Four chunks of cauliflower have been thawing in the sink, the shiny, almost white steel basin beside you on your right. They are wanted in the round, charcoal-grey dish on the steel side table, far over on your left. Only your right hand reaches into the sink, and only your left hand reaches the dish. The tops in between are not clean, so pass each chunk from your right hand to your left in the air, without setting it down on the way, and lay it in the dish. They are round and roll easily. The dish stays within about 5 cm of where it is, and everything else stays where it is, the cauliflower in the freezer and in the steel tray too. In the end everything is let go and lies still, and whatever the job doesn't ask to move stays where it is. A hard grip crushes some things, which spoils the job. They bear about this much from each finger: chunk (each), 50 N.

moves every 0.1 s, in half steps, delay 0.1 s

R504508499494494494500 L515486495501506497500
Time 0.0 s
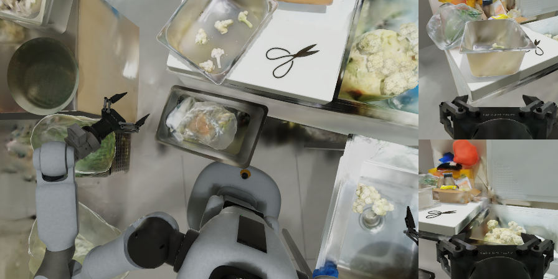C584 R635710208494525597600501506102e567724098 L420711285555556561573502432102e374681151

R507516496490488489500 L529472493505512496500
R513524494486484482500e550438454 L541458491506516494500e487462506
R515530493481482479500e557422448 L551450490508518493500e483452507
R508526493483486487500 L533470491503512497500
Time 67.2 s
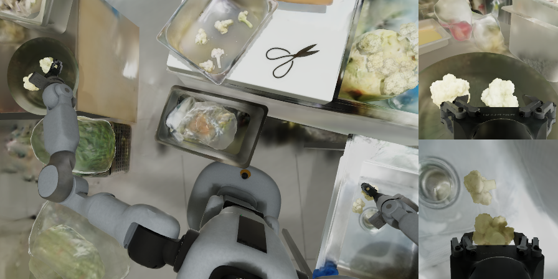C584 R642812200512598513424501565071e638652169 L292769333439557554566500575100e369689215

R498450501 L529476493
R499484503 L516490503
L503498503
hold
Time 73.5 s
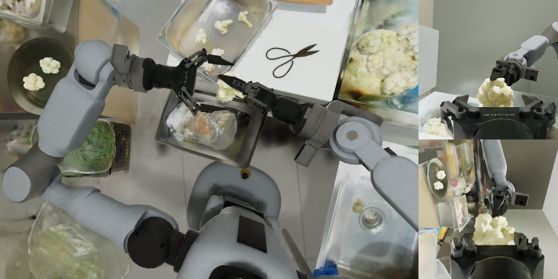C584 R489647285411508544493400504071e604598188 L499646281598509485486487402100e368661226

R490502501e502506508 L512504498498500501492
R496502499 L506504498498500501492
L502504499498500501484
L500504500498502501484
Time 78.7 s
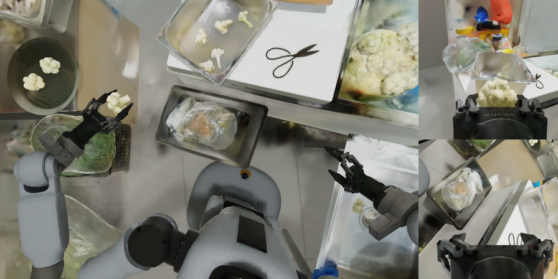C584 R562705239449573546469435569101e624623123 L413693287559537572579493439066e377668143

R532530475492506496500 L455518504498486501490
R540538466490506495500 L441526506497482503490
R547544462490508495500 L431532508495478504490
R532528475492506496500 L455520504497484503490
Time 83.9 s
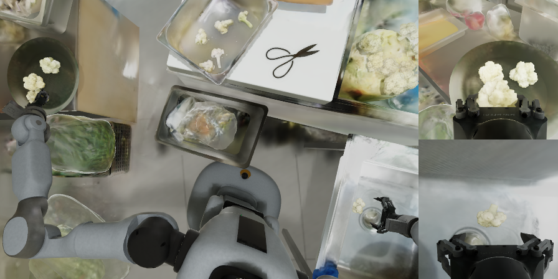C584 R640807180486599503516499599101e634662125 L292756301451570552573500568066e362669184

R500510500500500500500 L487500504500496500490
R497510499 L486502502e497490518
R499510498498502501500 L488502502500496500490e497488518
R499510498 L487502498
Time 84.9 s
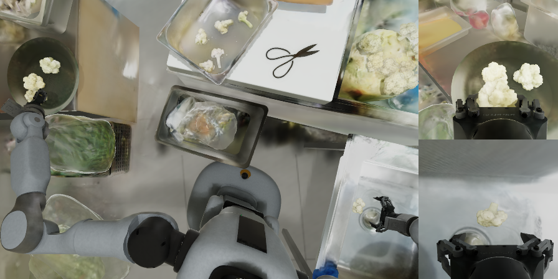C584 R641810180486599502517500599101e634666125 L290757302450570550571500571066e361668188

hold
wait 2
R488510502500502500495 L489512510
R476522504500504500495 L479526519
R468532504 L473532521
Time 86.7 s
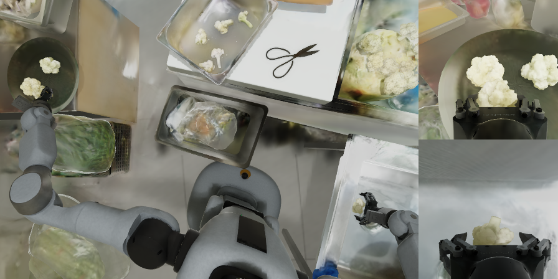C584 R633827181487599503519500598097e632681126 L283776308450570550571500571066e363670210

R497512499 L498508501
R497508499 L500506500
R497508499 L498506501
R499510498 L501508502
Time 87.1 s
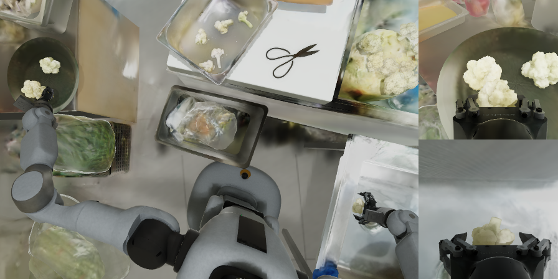C584 R633829181487599503519500598097e631683126 L282778308450570550571500571066e363671211

R499506498498502501492 L500504500500500500524
R499502498498502501492 L500500500500500500524
R500500500500500500484 L500500500500500500518
R499502498500500500484 L500500500500500500505
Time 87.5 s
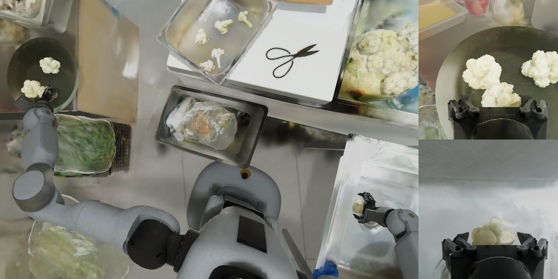C584 R633830181487599502520501598089e631684127 L283779308450570550571500571086e364672211

R499502498500500500484
R499500498500500500484
R499500498500500500484
R500500500500500500484
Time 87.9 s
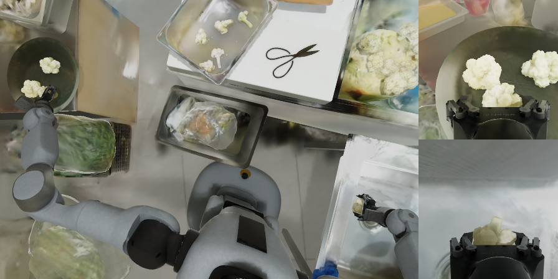C584 R633830181487599502520501598073e631684127 L283779308450570550571500571088e364672211

R500500500500500500492
R500500500500500500492
R500500500500500500492
hold
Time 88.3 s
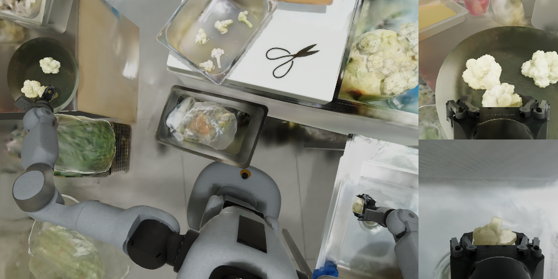C584 R633830181487599502520501598073e631683127 L283779308450570550571500571088e364672211

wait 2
R500492500
R499484498
R499466498 L504494494
R500454500 L510486491
R503426501 L525470479
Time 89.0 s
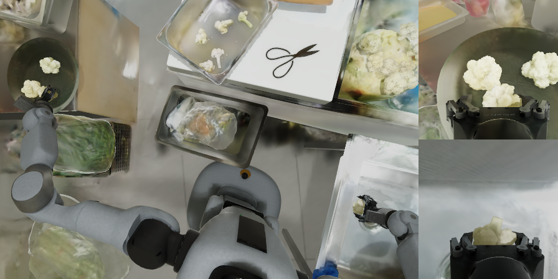C584 R633825181486599502520501598073e632679126 L283777308449570550571501571088e363671209

R501404502 L534456470
R503402501 L539456473
R499412503 L540458481
R498450501 L529478493
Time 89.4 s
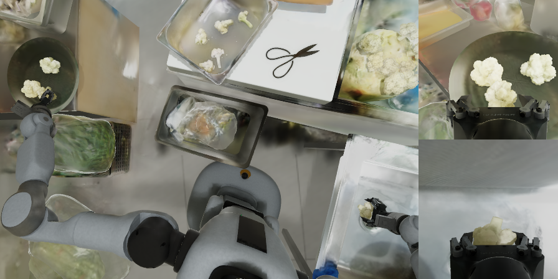C584 R633808181486599502520500598073e634664125 L287769302449570550570501571088e361667197

R500482500 L515494499
L506502500
hold
hold
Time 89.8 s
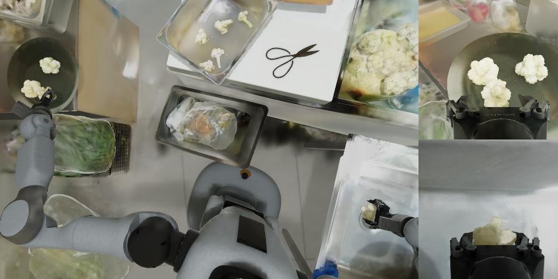C584 R633804181487599502520500598073e634658125 L290767301450570550571500571088e361666192

hold
R499470503506498500490 L523488493500508500513
R497440503510494499490 L544472488501514502513
R501452497503494497490 L538476494503510501509
R485438507506492498490 L563468499504520501500
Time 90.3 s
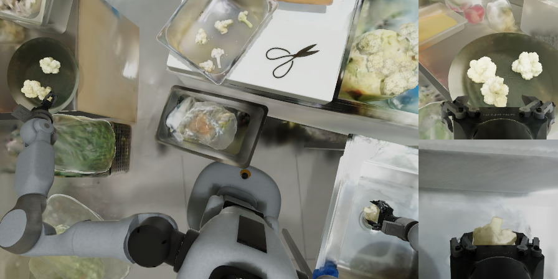C584 R633797181487599506518496598073e633649125 L294764299451570553574501567100e361665185

R475410519513490500490 L587450495508530504500e512504412
R473392526515486499490 L599444487508534504500e520508399
R463398529513486502490 L609440498511536501500
R455402538516484503490 L608438501511536503500
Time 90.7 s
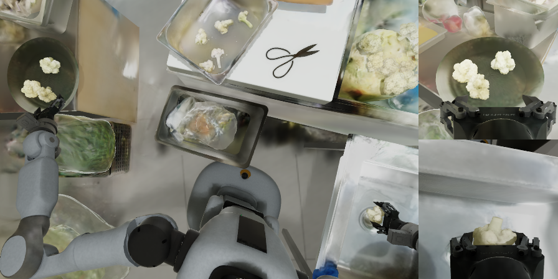C584 R628779185486598513510488599073e628632125 L310754296461566565587501550101e364665170

R453406543516484503490e459418503 L601442493509534503500e526506424
R447410544514484504490e461428502 L603442492509534501500e531518427
R446412547514482504490 L602436496511534501500
R443414552516482503490 L602438496511534501500
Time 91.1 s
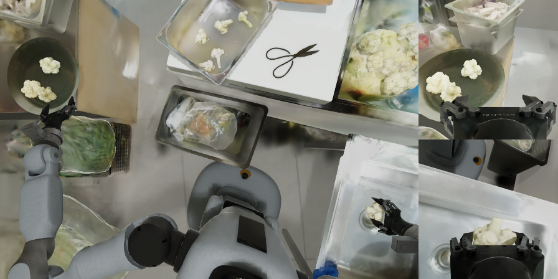C584 R618760194481596522500478598073e620617125 L330742294478560577596501527101e369665155

R442416554518484503490 L599440493511534501500e528512449
R438418556516484505490 L598440491511534501500e530526450
R438420556517482507490 L597436494512532498500
R438424556516482505490 L599438495510534499500
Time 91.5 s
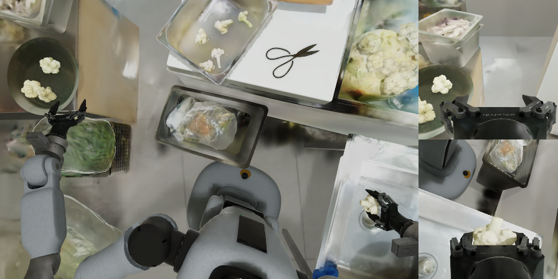C584 R606743204474592530490467594073e613609121 L350730292498555584600500502101e375665145

R436424556516482505490 L596440492510534499500e517516475
R432426558518482505490 L594440493510534499500e518530477
R435428559518482505490 L593438495510532497500
R431428558517482507490 L595438495510534497500
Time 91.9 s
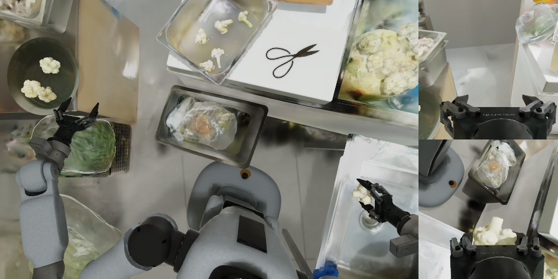C584 R592728216466586537481455587073e610608118 L370718291520549585597500477101e378667141

R431428558517482507490 L594440493510534499500e503518497
R429430559519482506490e522532491 L592442493510532497500e501528502
R429432559519482506490e532542494 L597436494511532494500
R427430559520482508490 L597438494509534495500
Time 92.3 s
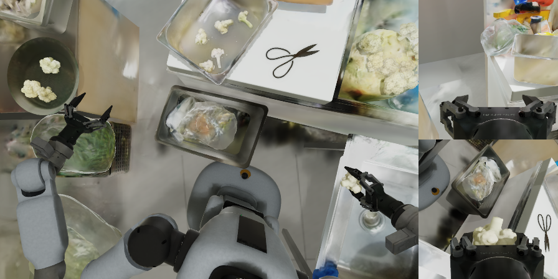C584 R578714227457580542473444578073e612611117 L389706289541543580589500455101e378669141

R427432559520484508490 L597438496509536495500
R427434559518484509490 L595440495509534495500e481518531
R426434558518482511490e551554534 L595442495508534493500e480522536
R429434559520484510490e551552540 L596440496508534493500
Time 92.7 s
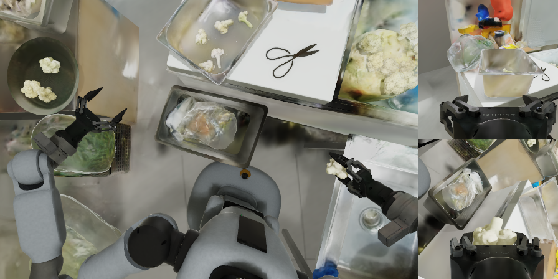C584 R563700239447571546469433567073e619617121 L409694287562536570575499434101e375670146

R425432560520486510490 L596438496508534493500
R424434558520484510490 L595438495508534493500
R425438556520484510490e513482567 L595440495506534492500
R427440555518486511490e508478569 L595440495506534492500
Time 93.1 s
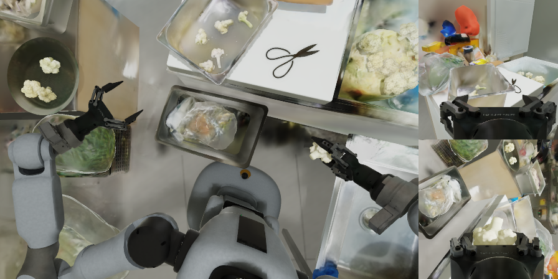C584 R547687251436559549468421552073e626620132 L429682286579529554556499417101e369671157

R425440556519486513490 L593440495506534492500
R425440556521486512490 L591440496504534492500
R425442554521486512490 L591440496503534491500
R422440552519486513490 L592440498505534490500
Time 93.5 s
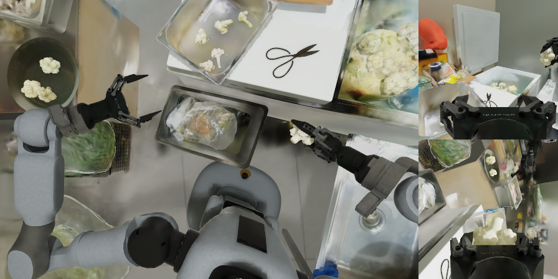C584 R531674262426545550472411537073e625615147 L449670285592523533534499406101e364670175

R424440552519488513490 L592440498503532491500
R422440552521488514490e495498583 L592440498503534491500
R422440552522488516490e495506588 L591440496503534491500
R422438551521488519490 L590440498501532489500
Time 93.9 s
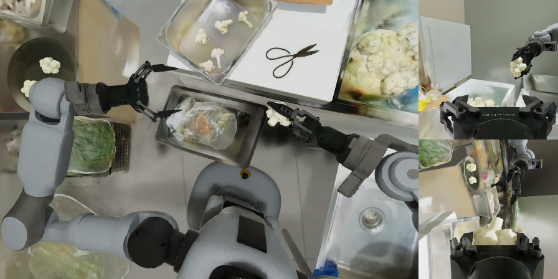C584 R515661272418529549479405521073e623611164 L469658284598516509509500400101e362667197

R422438551521488519490 L590440498499534490500
R434448542518490515490 L574452501499528492500
R448458534514492512490 L558462504500520494500
R473476519509496508490 L528480503501510497500
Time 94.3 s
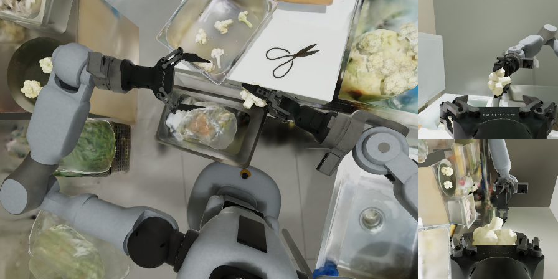C584 R500650281411512544490401506073e619611180 L486648284599509487487499401101e365663219

R492492509e504510511 L507492502
R501498504 L497496503
R503496503
R503494503
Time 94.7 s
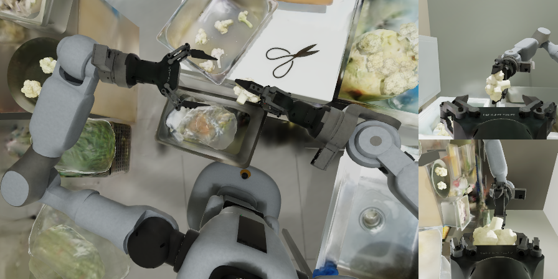C584 R498648282410509543492400504073e619612184 L489646284598509484484500401101e367662223

R503494503
R503496501
hold
hold
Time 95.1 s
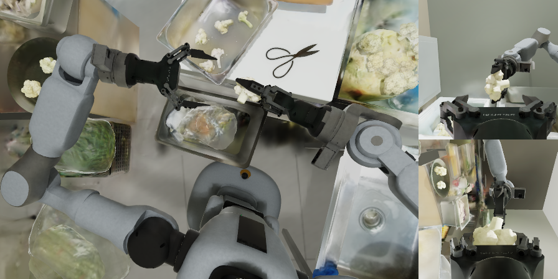C584 R498648283410509544492400504073e619612184 L488646284598509485484500401101e367662223

hold
R492498502 L508498493484500501492
R484498503 L515498489470498504492
R472498503 L529502484472498505490
R468498504 L533504485480500504495
R473500502 L527504487489500504500
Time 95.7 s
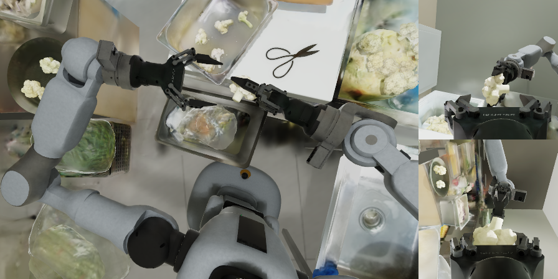C584 R495647284411509544492400503073e617611185 L492645283599508485486483402091e367662224

R480500502 L523504493
R482500502 L519504494
R482500502 L517504493
R485500501 L515504495
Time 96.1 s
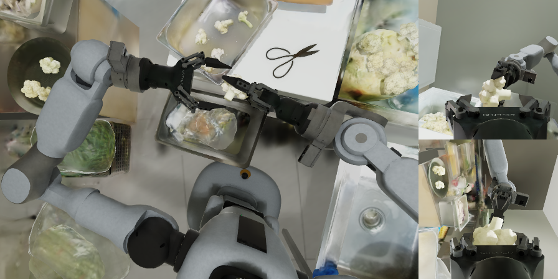C584 R491647284411509544492400503073e615609188 L496646282598509485487480403090e367661225

R490500501 L513504496
R490500501 L511504496
R488500502 L510504497
R487500500 L511504496
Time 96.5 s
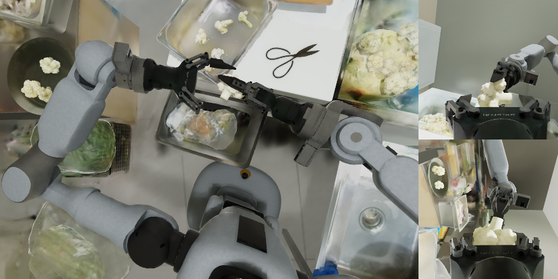C584 R489647285411509544492400503073e614609190 L499646281598509485487480403090e368661226

R492500501 L510506497
R496500499 L506506498498502501492
L502504499498500501492
L502502499498500501484
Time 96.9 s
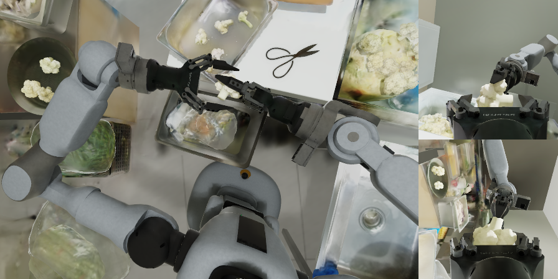C584 R488647285411509544492400503073e613609190 L500646281598509484486480403086e368661227

L500502500498500501484
L500502500497500499484
L500502500499500498484
L500504500500500500484
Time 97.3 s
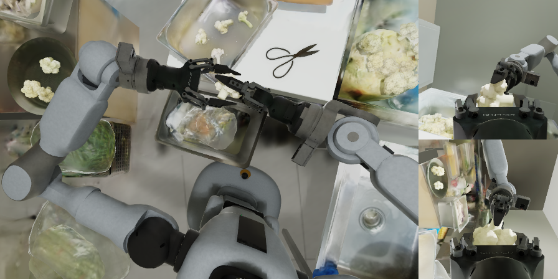C584 R487647285411509544492400504073e613609190 L500646281598508485487479403066e368661227

L501502497500500500484
L501502497500500500492
L501500497500500500492
L501500497500502500492
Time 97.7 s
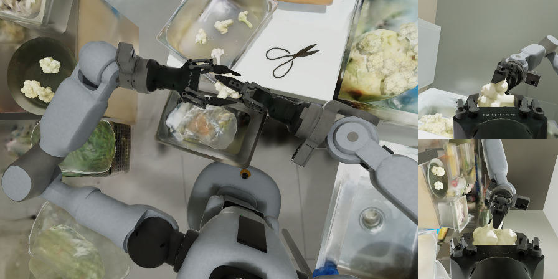C584 R487647285411509544492400504073e613609190 L500646281599508485487479403063e368661227

hold
hold
hold
hold
R502500499500500500530
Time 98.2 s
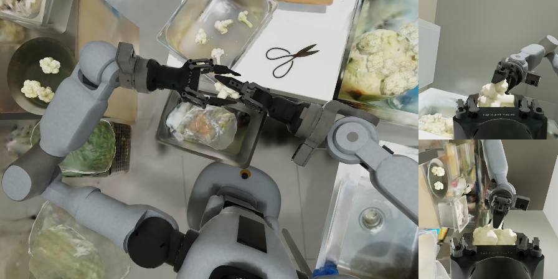C584 R487647285411509544492400504073e613609190 L500646281598508485486479403063e368661227

R504500499500500500530
R510500497499500498522 L491500505501496502490
R515500493499500498507 L480498509501492502490
R527500487 L453500511503484503490
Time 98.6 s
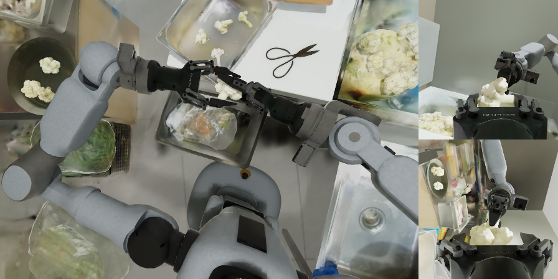C584 R488646284411508544492400504100e614609189 L499647281598509485487479403063e368661225

R538504479 L435508513504478505490
R543502478 L429510515504476505490
R527502485 L460504507503486503490
R527502487 L464514505503486503490
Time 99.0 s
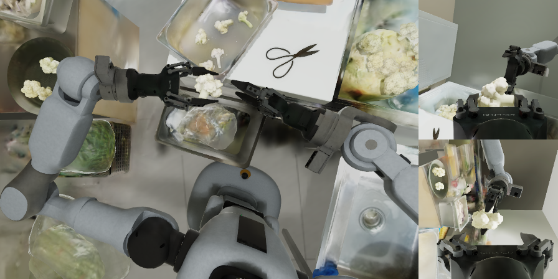C584 R495645281411508544493400504101e618610183 L488650283599513498501480402063e363665213

R536504480 L454534507502482506490
R544502480 L442542510502478506490
R527502487 L468528504501488502490
R527502487e521522474 L466528505501488502490e496490449
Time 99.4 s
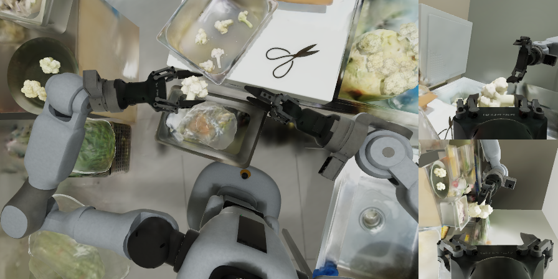C584 R501645278411508544493400504101e622613176 L479656284598516510513482403063e362667201

R536502480e526528464 L452538507500482506490e497488432
R541498478 L440544511501478508490
R525502486 L466524505501488504490
R527502485 L462524506501486502490
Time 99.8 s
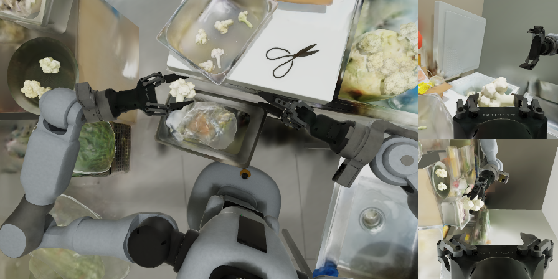C584 R508644275411508544493400504101e626617170 L470663285596520521524483405063e361666189

R536504480 L447532511501480504490
R544500480 L435538513500476506490
R527502487 L462522506499486504490
R518502490e513524483 L460522507499486504490
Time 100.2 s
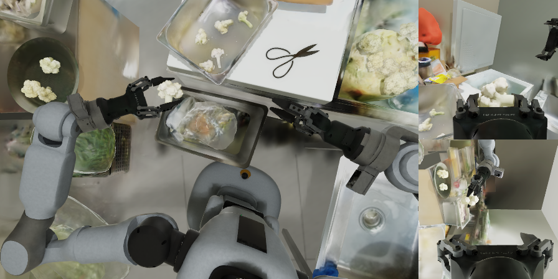C584 R515643271411508544492400504101e629620164 L460670286592523532537484408063e362667178

R517506488e515526482 L447530511500482506490
R522502489 L433536515500478506490
R512504492 L459522509499486503490
R505504496 L458522507499484503490
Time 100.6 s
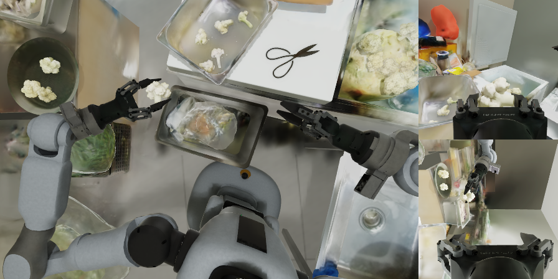C584 R518643270411508544493400504101e631624160 L450676288586527543547485413063e364667169

R501506497 L445528512500480506490
R501506497 L433536513498478507490
R501506497 L461520508499486503490
R501506497e506514500 L457522510499484503490
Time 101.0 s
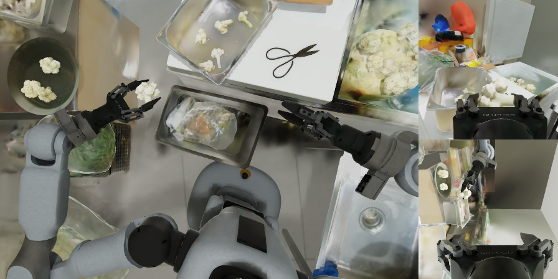C584 R518643270411508544492400504101e631624160 L441681290580530552558486420063e367667161

R499504498e506516500 L443530512497480505490
L432536511498478507490
L456522508499486504490
L457522510497484503490
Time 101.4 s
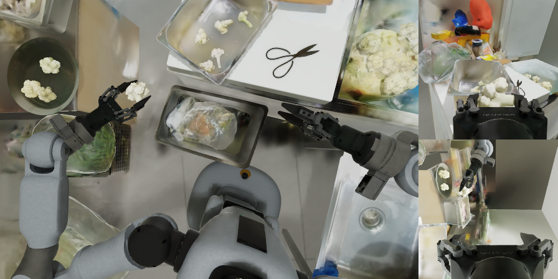C584 R518644269411509544492400504101e632626160 L431687291571534561568488428063e369667156

L443530512497480505490
L432536511497478505490
L456522508499486503490
L455522510497486503490
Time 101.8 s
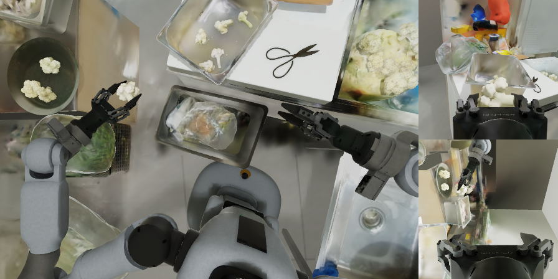C584 R518644269411509544492400504101e632626160 L421693293562537569576489437063e371667151

L441530513497480505490
Re506514500 L428536513496476506490e511510482
Re507516502 L456522508497486503490
L457518510499486503490
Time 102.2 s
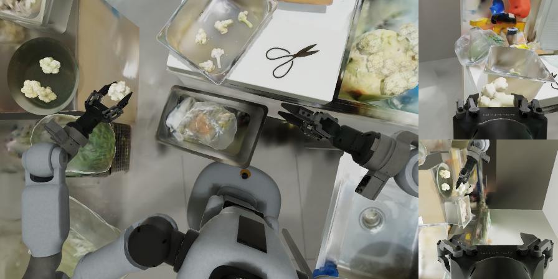C584 R518644269411509544492400504101e633627160 L411699295552541575584490447063e373667149

L441528513497480505490
L429536515496476506490
L456522508497486503490
L456520508498486501490
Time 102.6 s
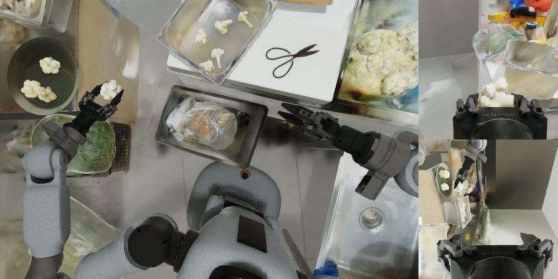C584 R518644269411509544492400504101e633628160 L401705297542544579590491457063e373668148

L441528513497480503490
L428536513495476504490
L456520508496486501490
L456520508496486501490
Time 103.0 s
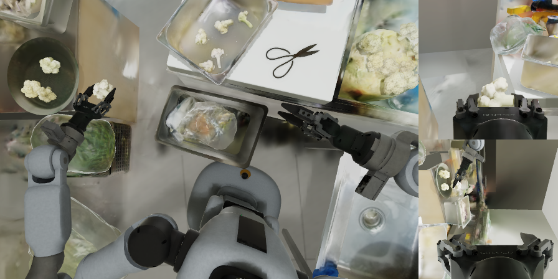C584 R518644269411509544492400504101e633628160 L390711299531548582595493469063e374669148

Re504514501 L442528515497480503490
Re506514500 L433536515495478504490e494494508
L459522509496486501490e494488508
L456522508496486501490
